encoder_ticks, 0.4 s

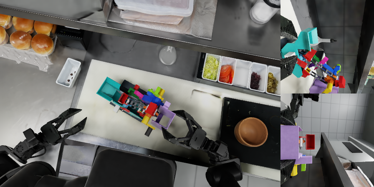R joints 10 -45 37 -92 -44 -49 48, 285 -77 246, 29 92 27, 95 -31 2, 67. L joints 63 55 0 -104 34 -49 -18, 234 251 180, 74 -66 -14, -66 -75 4, 37. Camera 153 -9 1110, 23 6 -97, 23 -97 0
2165,1538,2470,1000,1552,1487,2597,67,2763,2669,2051,860,2437,1492,1841,37

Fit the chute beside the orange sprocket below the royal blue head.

2160,1554,2474,1027,1550,1478,2613,53,2763,2669,2051,860,2437,1492,1841,38
